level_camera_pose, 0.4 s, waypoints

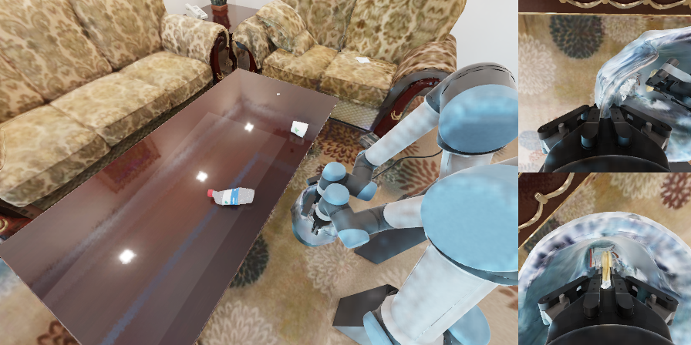R 292 879 459, 1 100 0, 93 -1 37, 14. L 255 844 338, -1 100 0, 51 0 86, 6. Camera 1297, 1 80 60, 100 -1 0
R573720365501600500593499537014 L564711335499600500551500586006

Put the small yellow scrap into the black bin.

R574730364502600498593499537000 L564711334499600500551500586000
